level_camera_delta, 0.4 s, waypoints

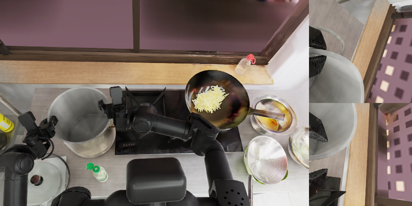R -168 1009 531, -35 63 70, 93 19 30, 55. L -448 1052 441, -13 63 76, 93 -19 32, 12. Camera 1347, 6 89 46, 100 -7 0

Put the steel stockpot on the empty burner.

R493540498500500500499 L500500500500500500488
